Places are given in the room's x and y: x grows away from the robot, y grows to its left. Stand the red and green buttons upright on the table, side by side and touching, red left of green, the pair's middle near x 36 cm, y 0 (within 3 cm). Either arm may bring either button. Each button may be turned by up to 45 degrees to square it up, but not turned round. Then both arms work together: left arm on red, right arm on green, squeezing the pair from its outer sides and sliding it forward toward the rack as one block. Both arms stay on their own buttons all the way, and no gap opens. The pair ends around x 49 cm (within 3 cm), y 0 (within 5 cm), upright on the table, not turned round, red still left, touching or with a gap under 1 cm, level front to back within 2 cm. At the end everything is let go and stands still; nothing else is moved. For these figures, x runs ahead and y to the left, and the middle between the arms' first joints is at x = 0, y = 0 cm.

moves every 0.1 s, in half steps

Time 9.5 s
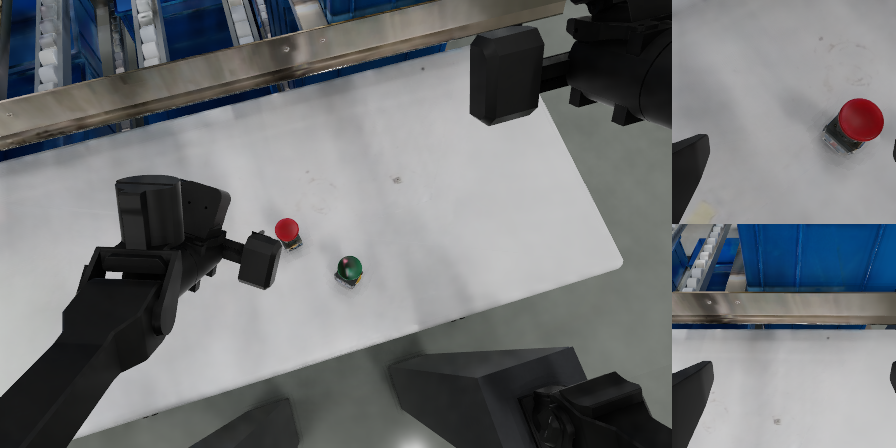C572 R543579320474562574595503530086 L464644297522579558594499466087

L447434479526524490500
L469462486515516494500
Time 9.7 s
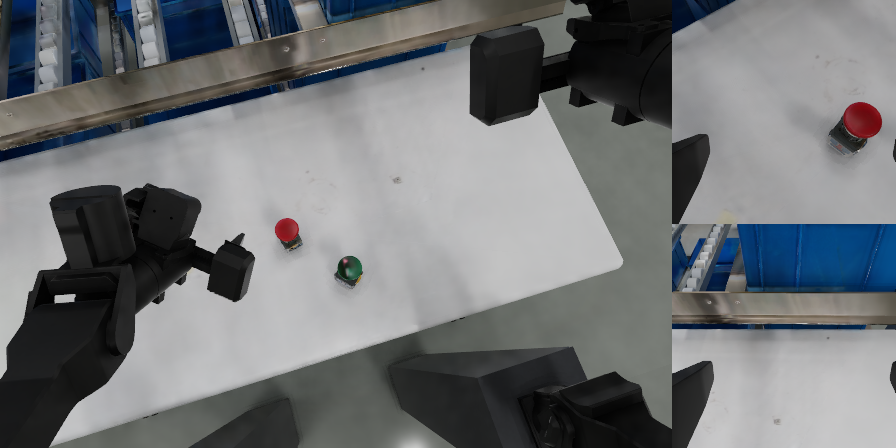C572 R543579320474562574595503530086 L460638295529573562591499458087

L488486496506506498500
hold
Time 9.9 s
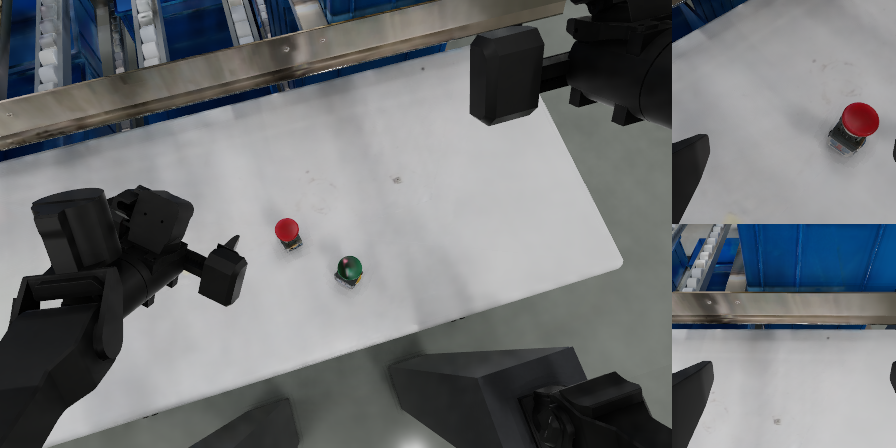C572 R543579320474562574595503530086 L459637295530572562590500457087

hold
hold
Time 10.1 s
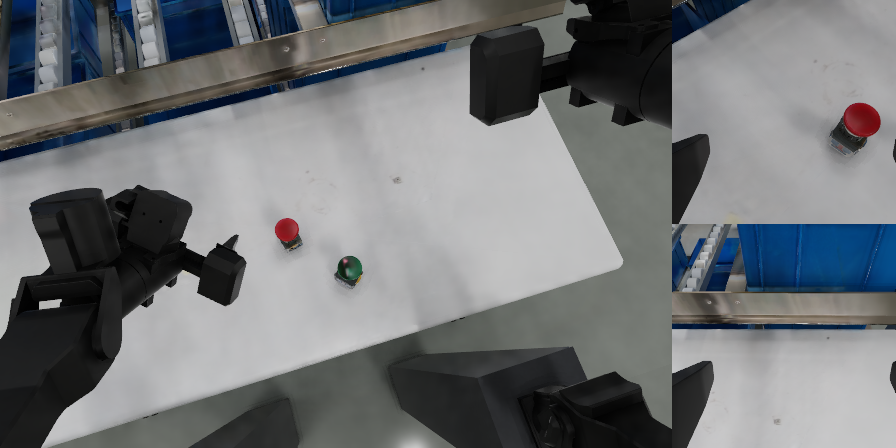C572 R543579320474562574595503530086 L459637295530572562590500457087

hold
L501506504
L502522512
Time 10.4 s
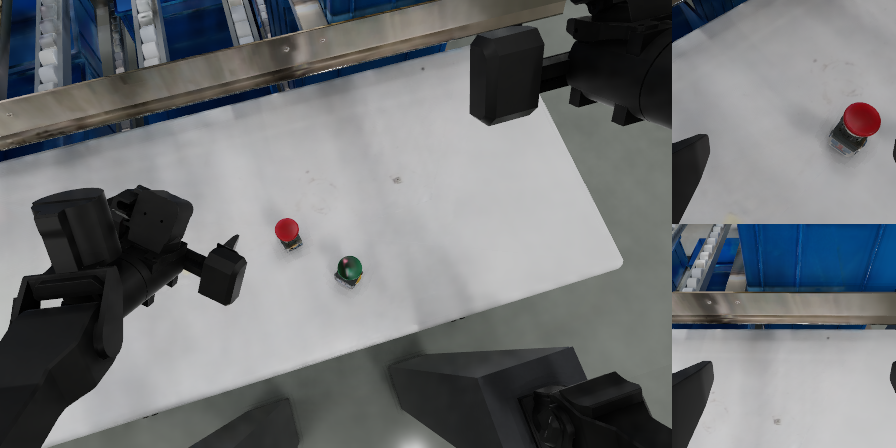C572 R543579320474562574595503530086 L459638296530572562590500457087

L503544525
L504564533
